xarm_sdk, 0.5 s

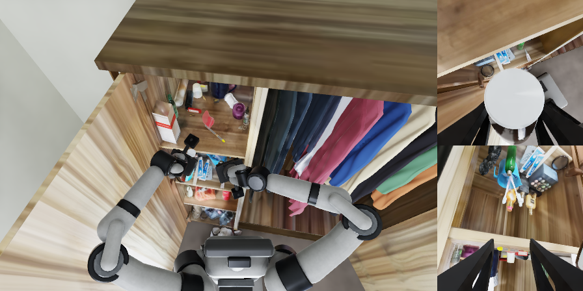R 340 20 7, 67 15 -73, -31 95 -9, 44. L 347 170 20, 45 -22 -87, -52 -85 -6, 45. Camera -107 44 860, 54 1 -84, -1 -100 -2
right.set_servo_cartesian([339.8, 20.2, 7.0, -173.2, 42.8, -157.6])
right.set_gripper_position(414)
left.set_servo_cartesian([347.4, 170.2, 19.9, -176.3, -29.5, -33.5])
left.set_gripper_position(427)

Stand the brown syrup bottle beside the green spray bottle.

right.set_servo_cartesian([357.4, 20.8, 47.0, -175.8, 46.4, -161.6])
right.set_gripper_position(412)
left.set_servo_cartesian([326.7, 167.0, -49.1, -177.0, -25.4, -33.9])
left.set_gripper_position(0)
